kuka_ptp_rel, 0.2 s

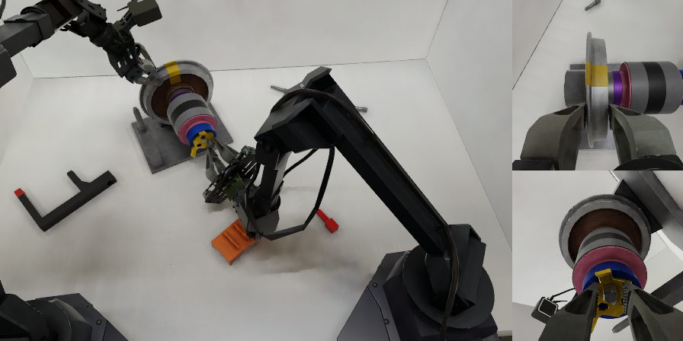R joints 53 50 35 35 -86 131, 369 20 99, 95 32 0, -23 67 -70, 19. L joints -7 31 -11 -31 62 77, 514 124 182, 13 -47 -87, -96 -29 1, 23. Camera -119 -3 715, 56 -8 -83, -15 -99 -1

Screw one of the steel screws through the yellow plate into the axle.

R: PTP_REL {A1 0.28, A2 -0.10, A3 0.34, A4 0.25, A5 -0.22, A6 0.14}
R: GRIP(19.2)
L: PTP_REL {A1 0.09, A2 0.02, A3 0.08, A4 -0.04, A5 -0.04, A6 0.14}
L: GRIP(0.5)
